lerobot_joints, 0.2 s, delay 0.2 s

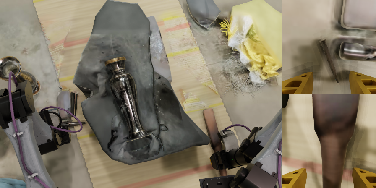R joints -42 173 33 40 -15 -49, 97 -279 34, 5 30 -95, 11 -95 -29, 51. L joints 13 167 47 45 2 7, 264 305 22, 27 2 -96, 10 -99 0, 39. Camera 53 21 1357, 24 -3 -97, -12 -99 0
{"right_j1.pos": -41.8, "right_j2.pos": 173.0, "right_j3.pos": 33.0, "right_j4.pos": 40.4, "right_j5.pos": -14.8, "right_j6.pos": -49.3, "right_grip.pos": 55, "left_j1.pos": 13.3, "left_j2.pos": 167.2, "left_j3.pos": 47.4, "left_j4.pos": 45.3, "left_j5.pos": 2.2, "left_j6.pos": 6.9, "left_grip.pos": 42}

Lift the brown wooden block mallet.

{"right_j1.pos": -39.6, "right_j2.pos": 175.7, "right_j3.pos": 35.0, "right_j4.pos": 43.8, "right_j5.pos": -16.0, "right_j6.pos": -46.0, "right_grip.pos": 54, "left_j1.pos": 13.3, "left_j2.pos": 169.1, "left_j3.pos": 49.5, "left_j4.pos": 44.9, "left_j5.pos": 2.4, "left_j6.pos": 7.4, "left_grip.pos": 41}
